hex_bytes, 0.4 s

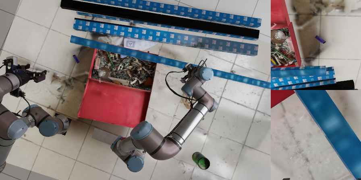R 383 1350 165, -8 99 10, 74 -1 68, 88. L -501 982 150, 19 88 44, -93 2 36, 88. Camera 1511, 1 100 4, 100 -1 0

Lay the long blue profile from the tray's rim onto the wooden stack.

A1390699689F7C02D1007800800800800800800000
